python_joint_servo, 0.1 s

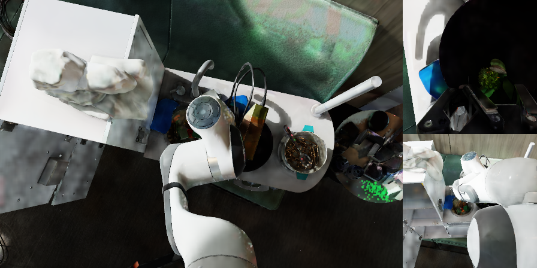R joints -49 21 22 -112 -30 133 -61, 531 -337 97, -4 -23 -97, -78 61 -12, 55. Camera 406 -201 1051, 16 -6 -99, -33 -95 0
arm.servo_j([-0.862, 0.365, 0.388, -1.962, -0.517, 2.323, -1.065])
arm.gripper.move(0.055)

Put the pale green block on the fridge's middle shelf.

arm.servo_j([-0.863, 0.363, 0.388, -1.963, -0.517, 2.325, -1.066])
